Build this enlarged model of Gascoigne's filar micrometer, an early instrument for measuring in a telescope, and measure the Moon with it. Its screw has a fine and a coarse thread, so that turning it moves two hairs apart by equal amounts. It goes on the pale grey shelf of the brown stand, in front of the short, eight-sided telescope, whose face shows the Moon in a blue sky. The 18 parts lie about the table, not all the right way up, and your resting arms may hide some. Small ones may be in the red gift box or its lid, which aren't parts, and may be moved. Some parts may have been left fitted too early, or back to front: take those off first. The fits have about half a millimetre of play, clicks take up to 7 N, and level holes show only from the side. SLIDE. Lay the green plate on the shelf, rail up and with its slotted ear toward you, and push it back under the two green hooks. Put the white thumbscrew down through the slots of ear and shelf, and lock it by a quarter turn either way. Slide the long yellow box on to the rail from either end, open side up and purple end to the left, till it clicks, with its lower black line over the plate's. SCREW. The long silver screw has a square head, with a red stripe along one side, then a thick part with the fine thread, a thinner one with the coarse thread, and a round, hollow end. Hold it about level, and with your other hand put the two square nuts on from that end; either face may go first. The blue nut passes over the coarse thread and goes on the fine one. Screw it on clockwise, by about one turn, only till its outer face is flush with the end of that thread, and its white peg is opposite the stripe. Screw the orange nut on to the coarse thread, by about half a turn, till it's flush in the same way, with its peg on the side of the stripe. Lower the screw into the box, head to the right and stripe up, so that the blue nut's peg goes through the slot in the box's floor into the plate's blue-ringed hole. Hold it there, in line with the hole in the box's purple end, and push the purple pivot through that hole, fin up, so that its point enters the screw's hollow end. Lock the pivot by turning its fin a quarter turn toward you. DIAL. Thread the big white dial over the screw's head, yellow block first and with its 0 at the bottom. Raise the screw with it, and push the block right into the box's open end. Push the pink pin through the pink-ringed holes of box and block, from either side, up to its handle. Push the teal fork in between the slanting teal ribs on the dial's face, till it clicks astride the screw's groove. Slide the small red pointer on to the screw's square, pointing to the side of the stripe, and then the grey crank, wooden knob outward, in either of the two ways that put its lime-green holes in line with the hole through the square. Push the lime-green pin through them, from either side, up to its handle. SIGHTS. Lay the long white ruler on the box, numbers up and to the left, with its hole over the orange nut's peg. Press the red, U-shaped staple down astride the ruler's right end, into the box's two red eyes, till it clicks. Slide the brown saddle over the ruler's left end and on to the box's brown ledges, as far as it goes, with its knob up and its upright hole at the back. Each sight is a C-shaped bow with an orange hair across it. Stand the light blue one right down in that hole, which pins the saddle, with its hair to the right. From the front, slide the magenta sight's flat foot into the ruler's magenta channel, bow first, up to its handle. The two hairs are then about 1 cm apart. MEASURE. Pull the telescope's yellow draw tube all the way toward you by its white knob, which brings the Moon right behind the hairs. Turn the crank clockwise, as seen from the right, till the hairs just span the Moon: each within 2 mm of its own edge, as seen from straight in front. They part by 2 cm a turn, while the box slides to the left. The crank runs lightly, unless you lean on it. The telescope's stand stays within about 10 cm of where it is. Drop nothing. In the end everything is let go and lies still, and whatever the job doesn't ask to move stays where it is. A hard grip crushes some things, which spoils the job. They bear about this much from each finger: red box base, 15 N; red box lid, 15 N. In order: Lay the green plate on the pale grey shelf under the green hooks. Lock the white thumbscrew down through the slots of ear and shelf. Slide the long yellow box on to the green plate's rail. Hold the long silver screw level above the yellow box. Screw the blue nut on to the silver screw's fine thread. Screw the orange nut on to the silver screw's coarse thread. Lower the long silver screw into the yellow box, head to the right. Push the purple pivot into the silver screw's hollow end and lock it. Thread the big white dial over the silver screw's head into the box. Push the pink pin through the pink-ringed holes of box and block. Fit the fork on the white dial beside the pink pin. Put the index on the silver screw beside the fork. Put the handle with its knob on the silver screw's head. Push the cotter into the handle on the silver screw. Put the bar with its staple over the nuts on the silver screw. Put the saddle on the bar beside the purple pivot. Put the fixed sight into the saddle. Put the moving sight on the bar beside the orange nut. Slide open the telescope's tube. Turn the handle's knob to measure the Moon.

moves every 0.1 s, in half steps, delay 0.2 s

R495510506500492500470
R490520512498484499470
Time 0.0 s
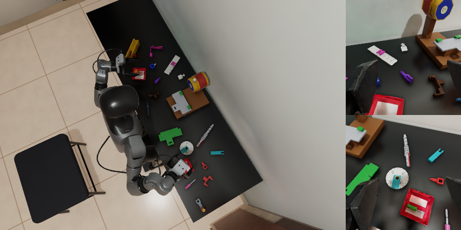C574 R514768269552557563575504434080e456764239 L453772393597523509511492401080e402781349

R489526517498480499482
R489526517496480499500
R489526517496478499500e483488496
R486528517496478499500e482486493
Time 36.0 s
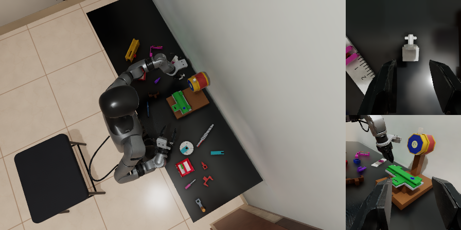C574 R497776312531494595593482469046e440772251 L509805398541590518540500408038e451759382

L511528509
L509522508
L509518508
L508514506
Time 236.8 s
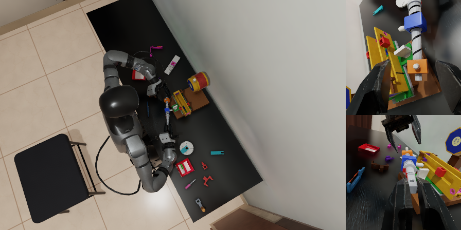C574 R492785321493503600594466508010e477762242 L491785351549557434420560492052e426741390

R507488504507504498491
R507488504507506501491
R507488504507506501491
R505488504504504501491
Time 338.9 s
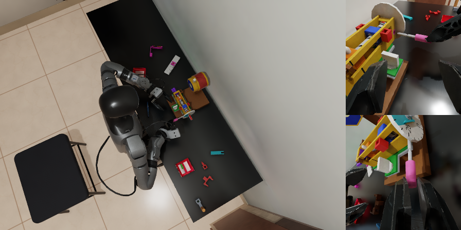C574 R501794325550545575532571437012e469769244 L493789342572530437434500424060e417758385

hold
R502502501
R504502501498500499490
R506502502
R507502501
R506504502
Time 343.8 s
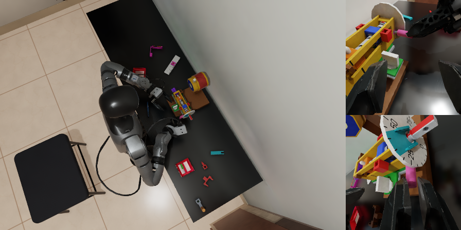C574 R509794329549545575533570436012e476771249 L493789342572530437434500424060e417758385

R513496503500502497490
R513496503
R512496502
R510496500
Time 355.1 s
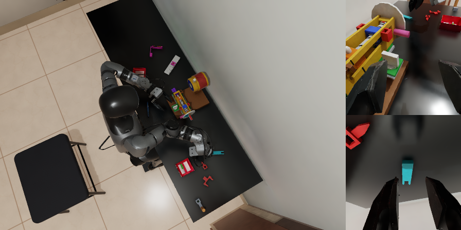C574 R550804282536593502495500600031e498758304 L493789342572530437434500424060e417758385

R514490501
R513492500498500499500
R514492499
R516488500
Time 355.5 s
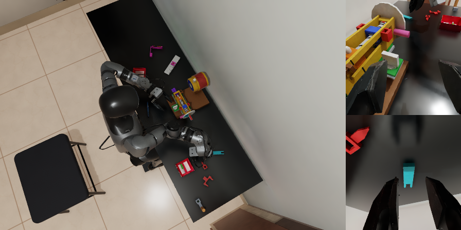C574 R550805282535594503498498600031e499758303 L493789342572530437434500424060e417758385

R515484504497496495500
R515482504497496495500
R515482504497496495500
R515482504497494495500
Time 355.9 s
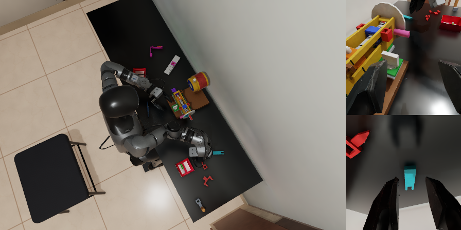C574 R550806281534594503499497600031e499757302 L493789342572530437434500424060e417758385

R515484504497494495500
R510488503
R506492502
R503496500
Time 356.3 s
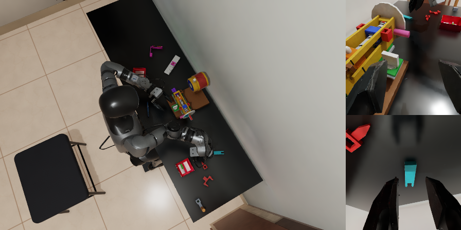C574 R551805282535594502497499600031e499757302 L493789342572530437434500424060e417758385

hold
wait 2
R504508501
R507516501
R509522502
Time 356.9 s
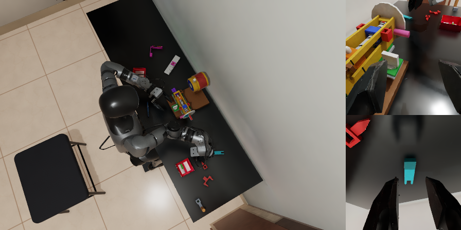C574 R552804282536593502497499600031e500757302 L493789342572530437434500424060e417758385

R507524504
R506524502
R503524503
R502522501
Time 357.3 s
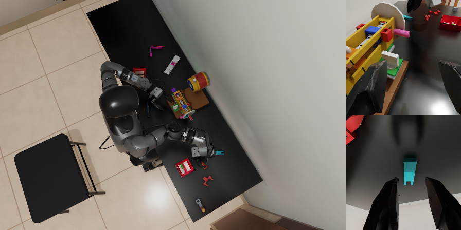C574 R554807282537593502496499600031e500757301 L493789342572530437434500424060e417758385

R502520501
R500520500
R500518500
R500518500499500502500
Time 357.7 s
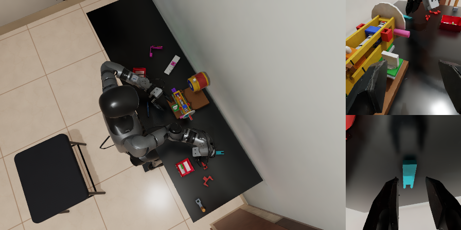C574 R555809282537593503496499600031e501757300 L493789342572530437434500424060e417758385

R500516500
R500518500
R498518499
R498518499
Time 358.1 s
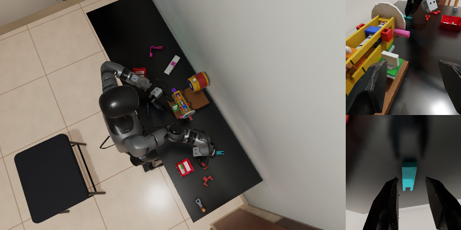C574 R556811283537593502496500600031e501757299 L493789342572530437434500424060e417758385

R497516500
R500516500
R500516500
R498518499
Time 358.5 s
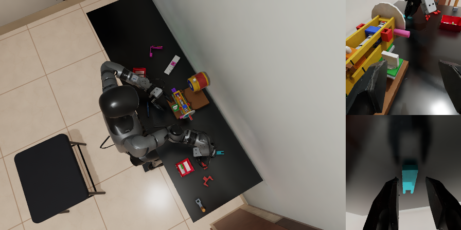C574 R556812283537593502496500600031e502757298 L493789342572530437434500424060e417758385

R497516500
R496512499
R496510499
R494508501
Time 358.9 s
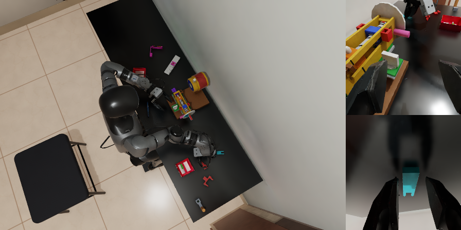C574 R557814283537593502496500600031e502757297 L493789342572530437434500424060e417758385

R494508501
R496508499
R494506501
R496504502
hold
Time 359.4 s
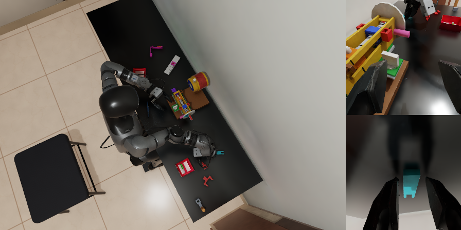C574 R556814282537593502496500600031e502757297 L493789342572530437434500424060e417758385

hold
hold
R500500500500500500468
R500500500500500500468
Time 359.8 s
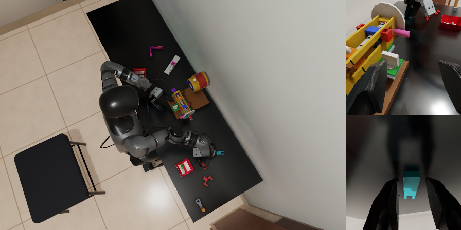C574 R556815282537593502496500600031e502757297 L493789342572530437434500424060e417758385

R500500500500500500482
R500500500500500500483
R500500500500500500483
R500500500500500500483
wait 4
R500488500
R500476500
R500466500
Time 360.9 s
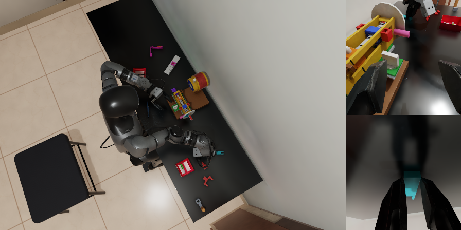C574 R556814282537593502497499600017e502757297 L493789342572530437434500424060e417758385

R503460500
R501460498
R503472497
R503472497
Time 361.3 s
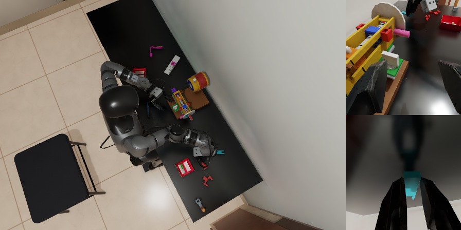C574 R556810283536593502497499600017e502756298 L493789342572530437434500424060e417758385

R503468500
R503460497
R503458497
R501458496
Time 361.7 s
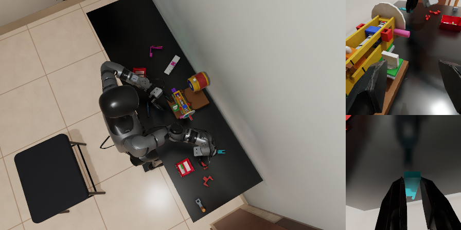C574 R556806283536593503496499600017e502754299 L493789342572530437434500424060e417758385

R503470497
R502482494
R503490497
R504492495
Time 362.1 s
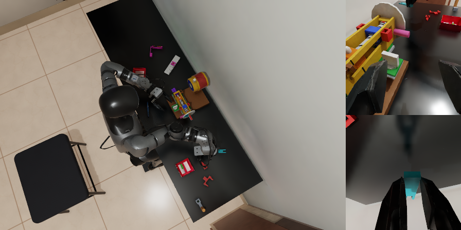C574 R556801283536593502496499600017e503753300 L493789342572530437434500424060e417758385

R504492495
R503492497
R503494497
R501496498
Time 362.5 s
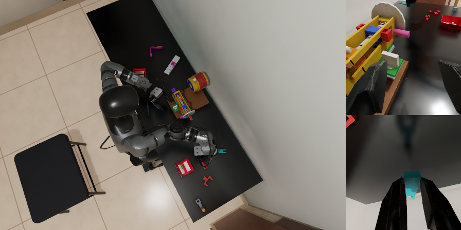C574 R556800283536593502496499600017e503753300 L493789342572530437434500424060e417758385

hold
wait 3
R502498491497502497490e500500500
R507496467487504494490e499506494
R511492429471506492490e500514487
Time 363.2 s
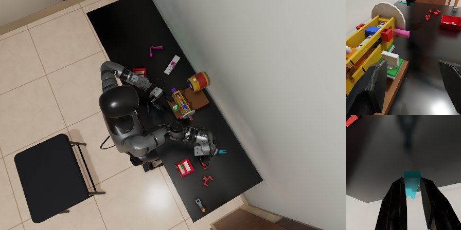C574 R556800282537593501497500600017e503753300 L493789342572530437434500424060e417758385

R514486388453510488490e501522477
R518468352440512482490e500528469
R518442329425512478490e498534462
R517410315411510474490e494538457
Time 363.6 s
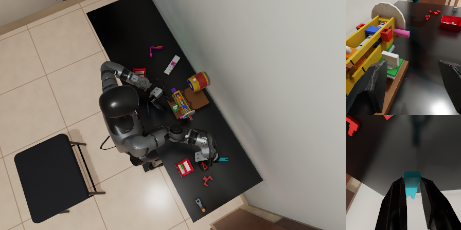C574 R558798269541590482501519598017e503755297 L493789342572530437434500424060e417758385

R515372316396508469490e491542451
R512334334386504466490e485544446
R509296368375498463490e480544440
R509270419368490462490e475542436
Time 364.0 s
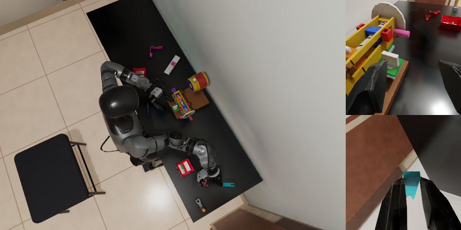C574 R560783236549560437513566574017e501762289 L493789342572530437434500424060e417758385

R510258485364480461490e470540432
R510268554361468462490e464536430
R509296626363456463490e459532430
R503342686369442465490e454526429
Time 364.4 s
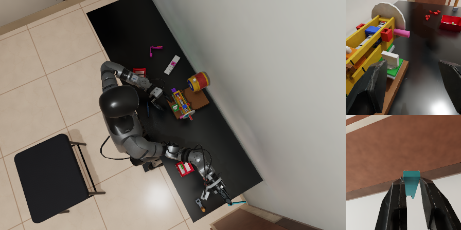C574 R561746222560488421528596506017e497769278 L493789342572530437434500424060e417758385

R488400730376428469490e452520430
R467464752387416475490e446514430
R439524755400408483490e445508435
R409572738415402493490e445502437
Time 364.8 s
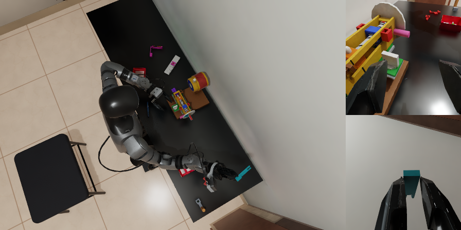C574 R563722255571432482554569451018e489774265 L493789342572530437434500424060e417758385

R382604708429400502490e444496442
R359616669446400510490e448490447
R347614628459404516490e453488454
R341602590472412521490e456486459
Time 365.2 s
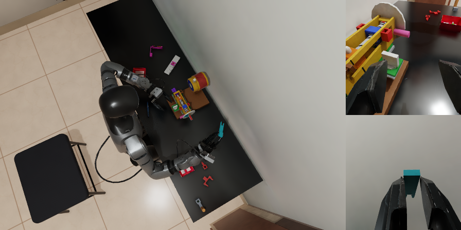C574 R547736298556443560583544464018e479774255 L493789342572530437434500424060e417758385

R348584557483422525490e459484464
R364562531490434525490e464484468
R389540513497448523490e471486476
R418520500499464520490e477488481
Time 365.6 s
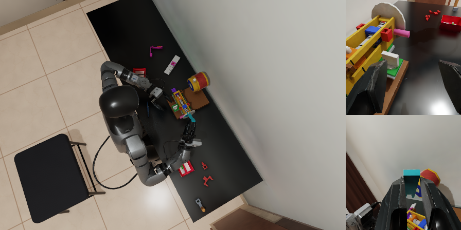C574 R520756316521463591585552502018e472772248 L493789342572530437434500424060e417758385

R452506492503480513490e483492486
R483494489503494505490e489494491
R503488487
R509488486503506500490
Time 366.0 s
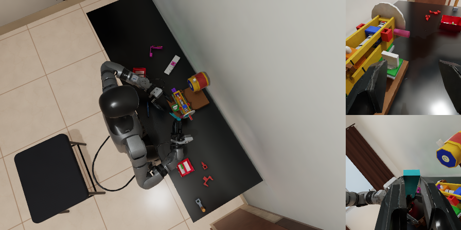C574 R505762319502467594576562520018e469770245 L493789342572530437434500424060e417758385

R510488485503506500490
R510488485503506500490
R513488484503506500490
R510488488504506498490
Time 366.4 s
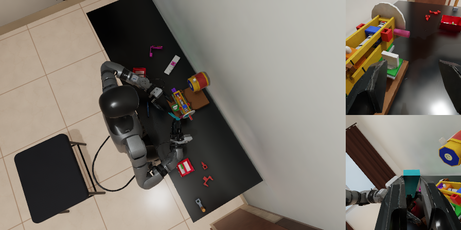C574 R504762319502467594576562520018e469770245 L493789342572530437434500424060e417758385

R506492492
R503496497
hold
hold
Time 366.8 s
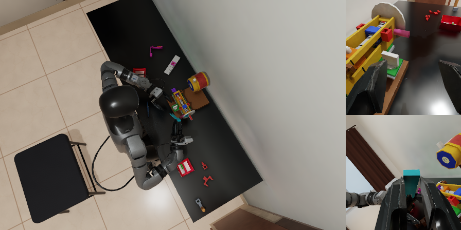C574 R505761317504466594577561519018e468770244 L493789342572530437434500424060e417758385

hold
hold
hold
L488456511500500500473
L476412519502500501473
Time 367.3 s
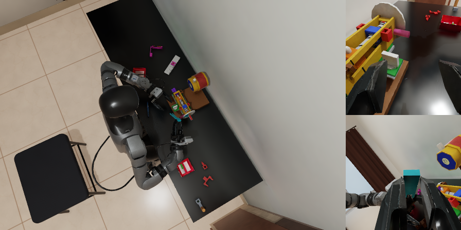C574 R506761317504465594577561519018e468770245 L493789342572530437434500424060e417755386

L481418513498500499484
L497448497493500496500
L504482495493500496500
L503496500
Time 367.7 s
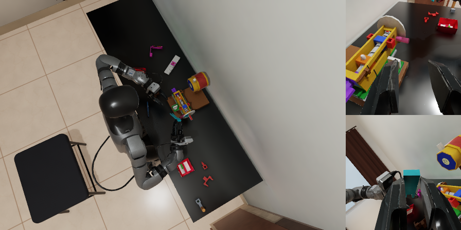C574 R506761317504465594577561519018e468770245 L490778345572531438434500425034e415746387

hold
hold
hold
hold
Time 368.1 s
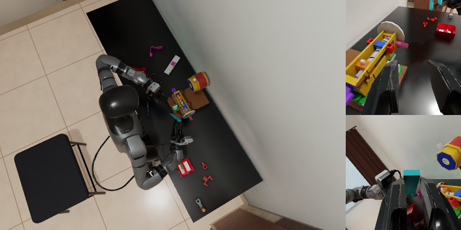C574 R506761317504465594577561519018e468770245 L490778344572530437434499425034e415746387

L501498498494500501500e500502500
L500496490479502504500e503514500
L502492478457504506500e508530499
L504486467435508507500e517546498
L505480463420512507500e525556495
